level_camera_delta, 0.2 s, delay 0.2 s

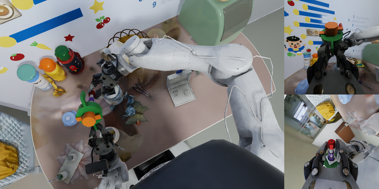R -199 663 179, -75 37 -55, 62 66 -42, 25. L -167 626 48, -22 -61 76, 97 -4 25, 8. Camera 914, 0 97 26, 100 0 0

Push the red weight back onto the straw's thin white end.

R503492493500500500475 L500500500500500500492
